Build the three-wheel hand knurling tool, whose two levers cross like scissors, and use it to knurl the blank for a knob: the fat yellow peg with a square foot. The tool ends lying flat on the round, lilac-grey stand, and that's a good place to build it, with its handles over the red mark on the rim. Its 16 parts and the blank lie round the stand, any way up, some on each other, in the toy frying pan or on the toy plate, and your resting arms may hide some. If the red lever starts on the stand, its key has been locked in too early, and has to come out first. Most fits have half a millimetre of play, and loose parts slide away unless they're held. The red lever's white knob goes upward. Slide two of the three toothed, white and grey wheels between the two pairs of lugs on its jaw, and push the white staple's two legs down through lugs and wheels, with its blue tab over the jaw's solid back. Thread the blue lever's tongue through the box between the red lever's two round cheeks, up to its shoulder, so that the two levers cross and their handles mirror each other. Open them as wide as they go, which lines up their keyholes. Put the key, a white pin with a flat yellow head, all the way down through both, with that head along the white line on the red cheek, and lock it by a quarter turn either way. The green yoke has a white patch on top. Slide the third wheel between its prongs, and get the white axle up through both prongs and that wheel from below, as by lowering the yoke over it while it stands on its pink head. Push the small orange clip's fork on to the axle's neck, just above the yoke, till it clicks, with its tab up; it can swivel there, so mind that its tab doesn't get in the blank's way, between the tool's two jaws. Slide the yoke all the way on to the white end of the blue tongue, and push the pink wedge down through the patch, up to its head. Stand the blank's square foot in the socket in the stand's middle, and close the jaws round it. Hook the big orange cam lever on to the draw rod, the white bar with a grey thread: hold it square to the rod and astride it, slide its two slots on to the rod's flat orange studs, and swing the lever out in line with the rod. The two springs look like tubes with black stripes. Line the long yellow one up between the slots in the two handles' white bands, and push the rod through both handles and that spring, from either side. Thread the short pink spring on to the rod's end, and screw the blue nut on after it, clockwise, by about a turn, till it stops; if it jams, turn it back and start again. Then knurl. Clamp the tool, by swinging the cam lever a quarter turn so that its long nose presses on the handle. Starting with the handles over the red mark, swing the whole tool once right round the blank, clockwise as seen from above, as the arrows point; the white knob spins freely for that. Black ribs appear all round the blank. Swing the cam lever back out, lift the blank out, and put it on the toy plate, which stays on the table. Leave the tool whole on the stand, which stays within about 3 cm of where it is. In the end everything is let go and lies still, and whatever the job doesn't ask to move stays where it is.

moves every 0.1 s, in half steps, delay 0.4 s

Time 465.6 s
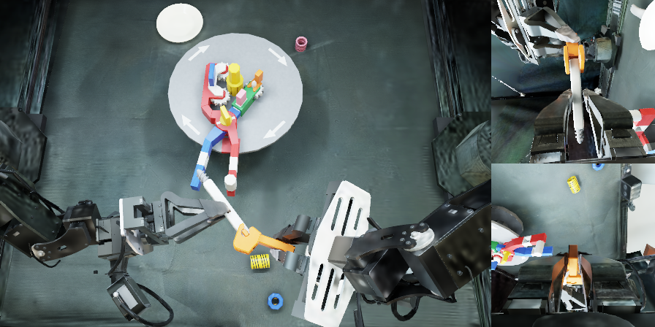C571 R507634271453586518533499594010 L493632279598500521500600501012

L499498483500452497490
L504496489499470496490
L507496492499488496490
L508496497
L509494496
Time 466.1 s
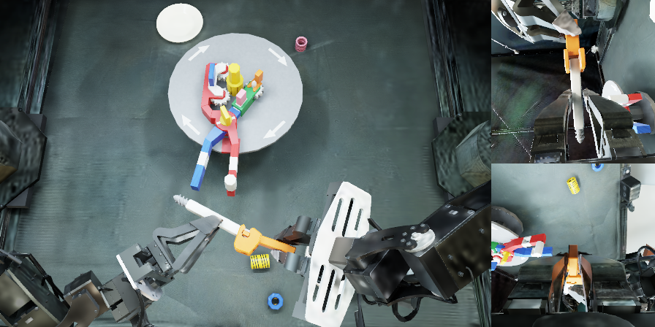C571 R508634271453587518533499594010 L491633276580501560499600500012

L511494494
L510496497
L509494496
L508496497
R498496501 L508494497
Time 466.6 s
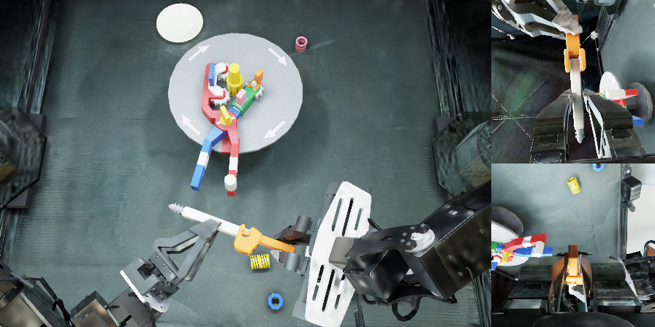C571 R507634271453587518533498594010 L491633276576501565499600499012

R498496501 L506494498
L506494498
R498498504 L506494498
L506494498
R497498502 L507494500
R497498502 L507494500
R498498504 L506494501
R496496505 L506494501
R495498504 L506496501
R497498502 L506496501
R496498505 L506496501
R496498505 L506496501
R497498502 L503496500
R496498505 L501500502
R497496502 L501498502502500499518
R498498504 L501498502502500499518
R497498502 L500498503502500499514
R505502496
R507502492
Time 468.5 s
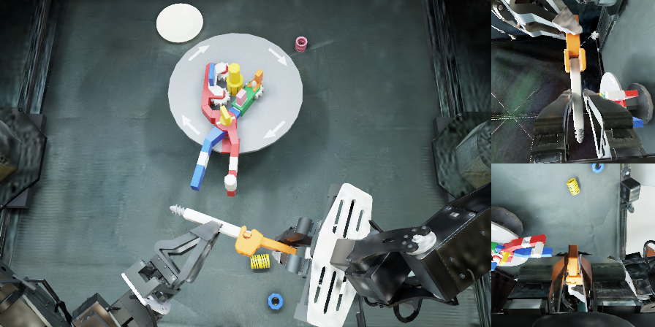C571 R508634271453586518532498595010 L491633275576500564500600500015

R504500492
R504502495
R504500495 L478500484
R502500496 L458502464
R502500496 L443502448497508500500
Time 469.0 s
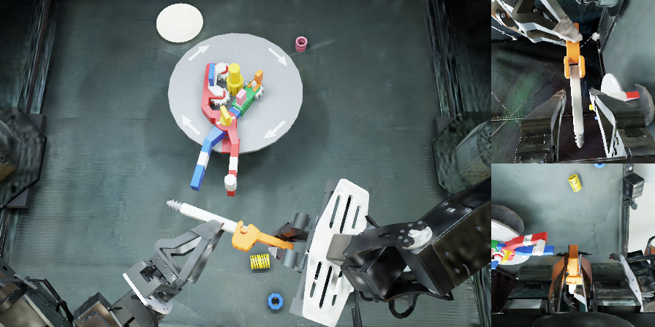C571 R507634272453586518533498594010 L492633275577500564500600500029

R502498496 L438504439496516498500
L455506448484540492500
L474502459470560487500
L493506468456568488513
L500512470450566493513
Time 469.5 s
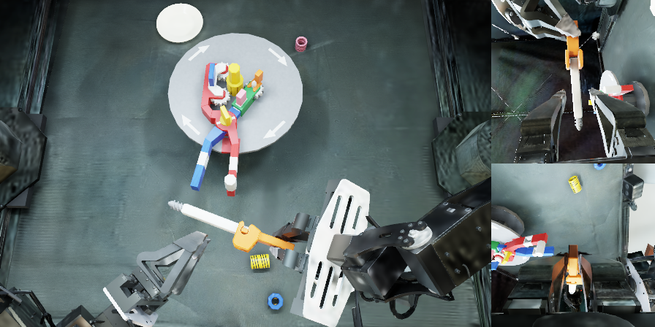C571 R507634272453586518533498594010 L484633269579499562501600500029

R519500505 L508518474444560503507
R537502509500496500491 L514522482440556508500
R562508531500492500491 L520526487437548516500
R575514548500490500491 L521530489435542524500
R579522560500490500491 L523534487436534531500
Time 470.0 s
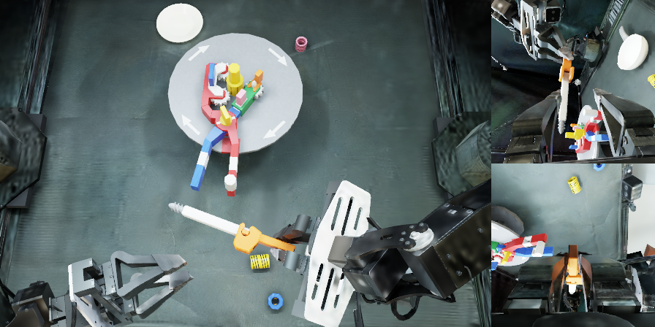C571 R508634272453586518533498594010 L482635260598506519501593464041

R579528563502490499491 L526538491438530540500
R575536566503490498491 L527542492441522548500
R572542568503492498491 L529548495445518557500
R566554570503492498491 L533546497450508563500
R562562568503492498491 L537544499458502567500
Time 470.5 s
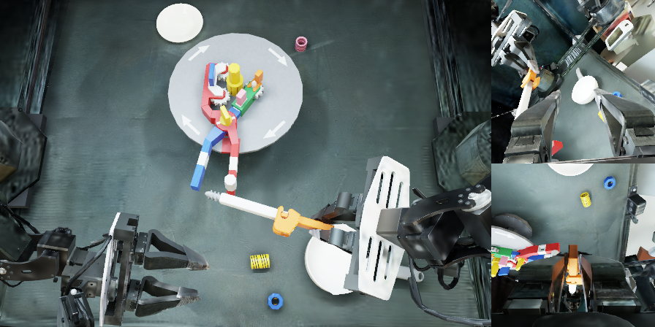C571 R523635280451586513526500597010 L487641257595523480470558425041

R551576564503494498491 L530540490471500557500
R530560543504496495491 L526536498482492549500
R524566542504496495491 L530544503488486557500
R516576538504496495491 L537560515499476568500
R507588535 L542570528509468571500
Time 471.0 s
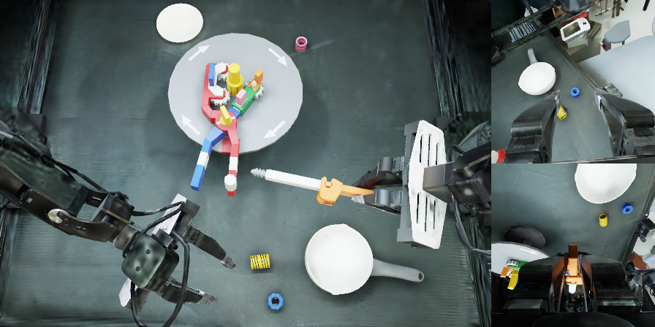C571 R537644293449585509518501598010 L493651257575553461451506413041

R497578525 L537576532519458564500
R493568520504500495491 L531580534525454559500
R497548515504500495491 L522576536528458547500
R501532512504502495491 L514572535528462537500
R506524511504502495491 L508556527521472524500
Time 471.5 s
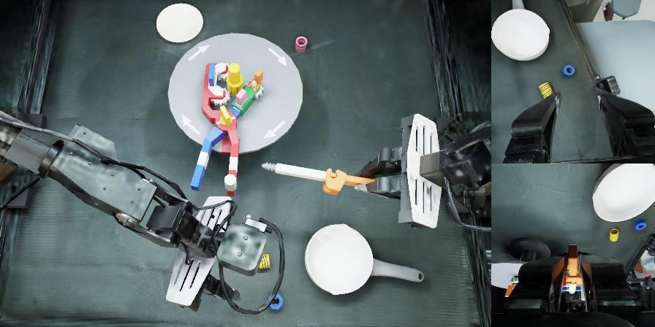C571 R539656298448585507515501599010 L500665261548584474477484404041

R506522511504502495491 L502542519517482515500
R507522510504502495491 L502518506508494507500
R506520511504502495491 L501502494
R503514508 L503494490
R502508506 L503494490
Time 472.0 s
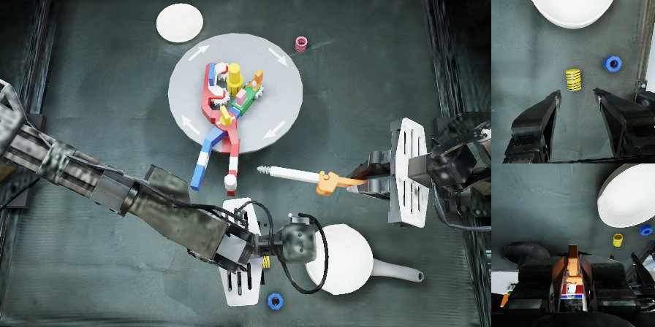C571 R538660299448585507514501599010 L503681271526596503509500400041

R501504504 L503492490
R501504502 L501492489
L500496493
L498498491
L500498493
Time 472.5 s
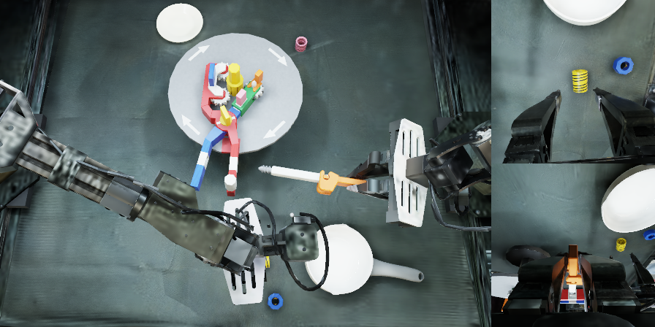C571 R539662300450586509515499599010 L503682271525597505510502401041

hold
L502496499
hold
hold
hold
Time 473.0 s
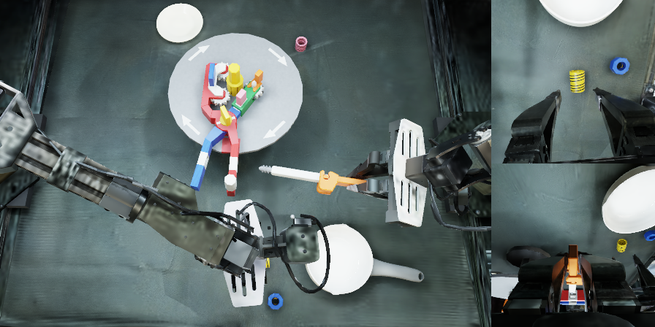C571 R539662300450586509515499599010 L504682270525597504510501400041

L502514499
L503532498
L506540498
L506542501
L503538500
L507536502
L502526503
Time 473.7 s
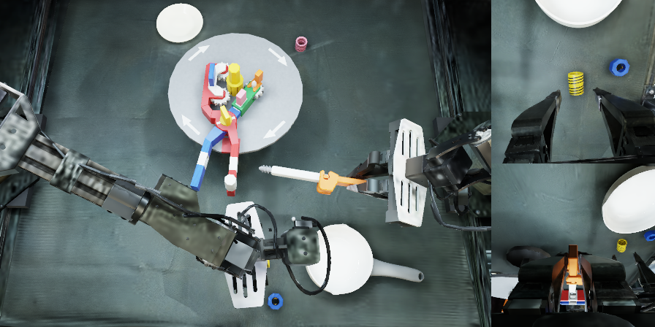C571 R539662300450586509515499599010 L504685269526597503509501400041

L502514503
L502504503
L501502504
hold
L502502503
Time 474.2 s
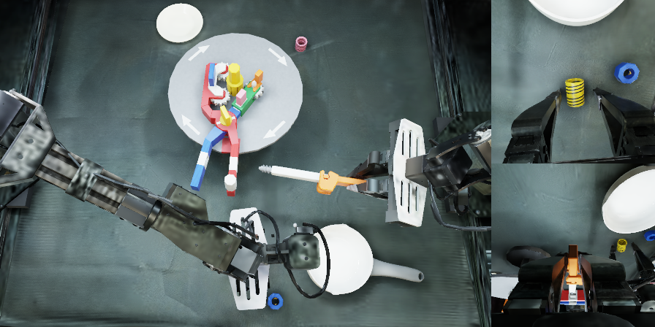C571 R539662300450586509515499599010 L505691269525597503508501400041

hold
hold
hold
hold
hold
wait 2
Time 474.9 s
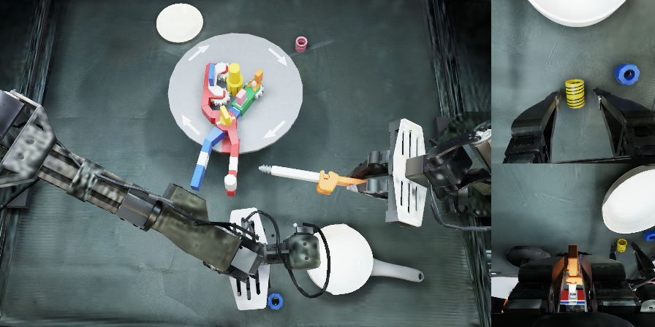C571 R539662300450586509515499599010 L505691269525597504509501400041

hold
L500500503500500500460
L500500503500500500460
L501498502500500500473
L500498503500500500478
L501498502500500500478
L500498500501500502479
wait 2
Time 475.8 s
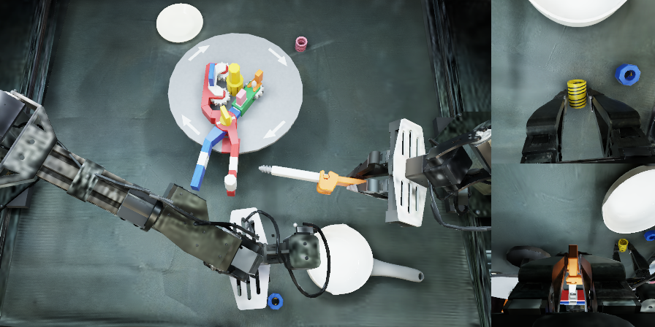C571 R539662300450586509515499599010 L505691269526597504509501400022

hold
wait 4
L499484496
L500462493
L500440493499500496490
L500418490496502491490
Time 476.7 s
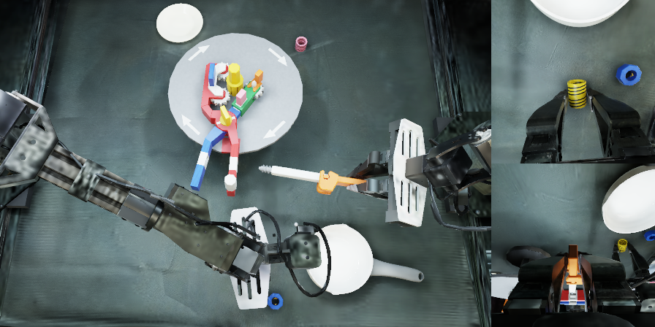C571 R539662300450586509515499599010 L505691270525597504509502400022

L501384494492504483490
L497362502490506480490
L488350517491508479490
L483352528493508480490
L478358547495508481490
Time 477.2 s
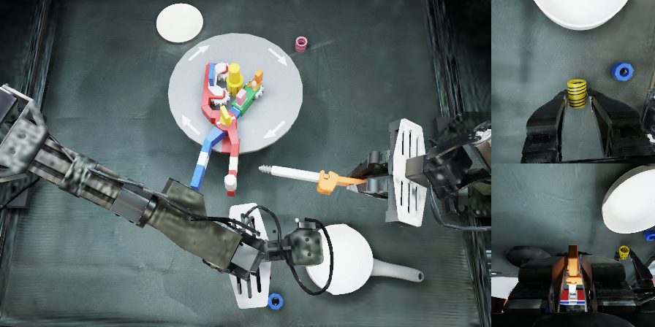C571 R539662300450586509515499599010 L506680270527596503509501400022

L473364556495510481490
L465374567497512482490
L461382578501512484490
L453406594504512489490
L447424606508512494490
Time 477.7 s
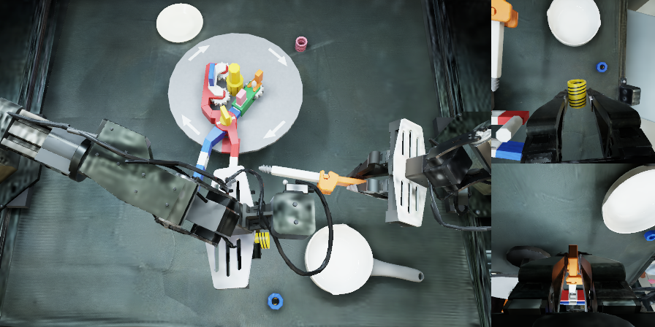C571 R539662300450586509515499599010 L503649276542591496501495400022

L447490606509512508490
L449546597510512523490
L461590565507510530490
L472606536504506532490
L484604512502506529490
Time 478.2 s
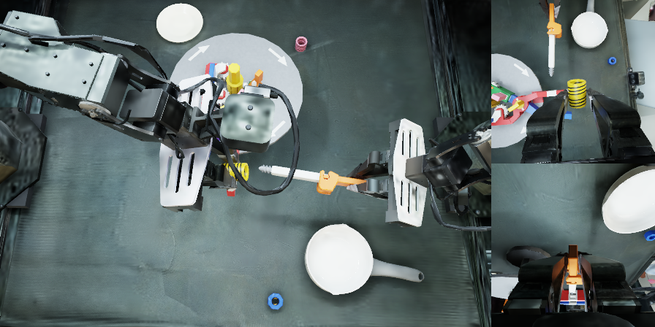C571 R539662300450586509515499599010 L494629296548588495490500400022

L488598504501504527490
L491578502501502517490
L493562500500502510490
L494542499499502506490
L494526499
